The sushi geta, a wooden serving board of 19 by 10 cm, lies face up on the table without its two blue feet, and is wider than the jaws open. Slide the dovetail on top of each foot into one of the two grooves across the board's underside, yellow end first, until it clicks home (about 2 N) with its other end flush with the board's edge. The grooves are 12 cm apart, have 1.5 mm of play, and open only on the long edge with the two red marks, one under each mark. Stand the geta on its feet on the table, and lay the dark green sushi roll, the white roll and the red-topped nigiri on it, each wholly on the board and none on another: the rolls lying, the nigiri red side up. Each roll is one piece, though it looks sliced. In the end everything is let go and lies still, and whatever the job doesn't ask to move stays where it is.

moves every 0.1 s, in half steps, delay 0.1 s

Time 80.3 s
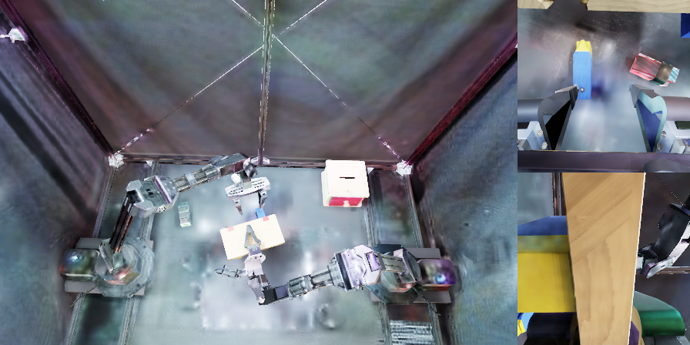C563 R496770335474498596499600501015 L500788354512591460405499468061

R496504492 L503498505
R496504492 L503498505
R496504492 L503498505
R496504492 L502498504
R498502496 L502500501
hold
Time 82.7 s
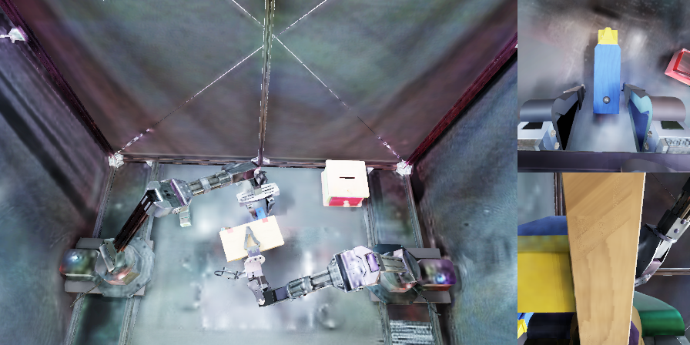C563 R495771334473498596500600501015 L509802355514592462406500466039

L495504493500502500481
L497502495500502500478
L498500496500502500485
L498492496500502500486
L497484497499500502487
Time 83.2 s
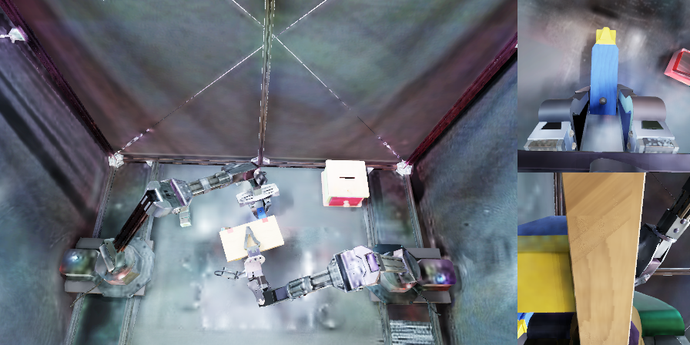C563 R495771334473498596500600501015 L509802355513592462406500467022

L493458505
L492432517501502498490
L485406547
L480388573503500493490
L472394580502498494490
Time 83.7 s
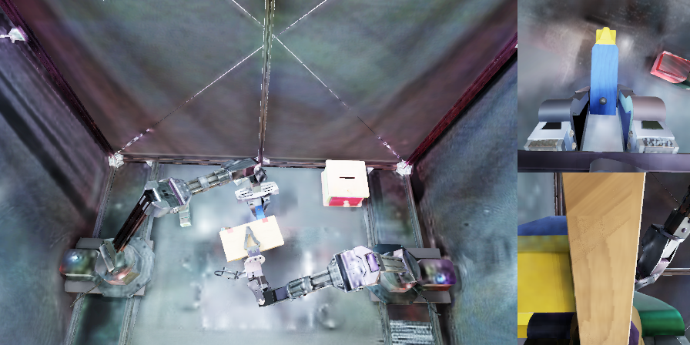C563 R495771334473498596500600501015 L506793357510591460405497470022

L470406573502498494490
L487430533505498494490
L500446503505500494490
L508458486505500494490
L508466483
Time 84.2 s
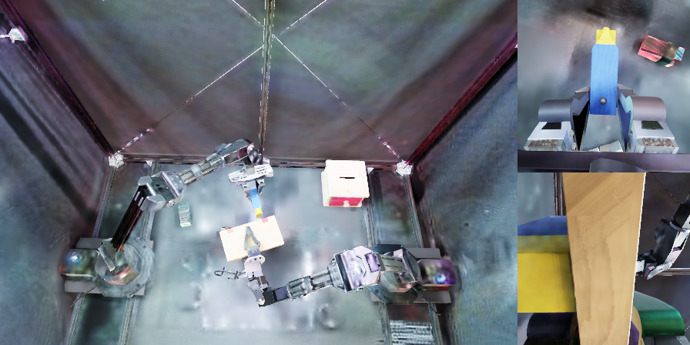C563 R495771334473498596500600501015 L502783365511591460405498469022

L507470485
L506474487
L506476487
L507478485
L506476489
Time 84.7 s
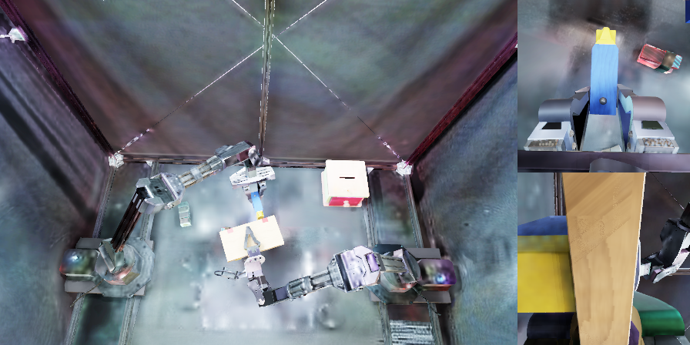C563 R495771334473498596500600501015 L504781361511591461405498470022

L503478493
L500480500
L502482501
L502480501
L502480501
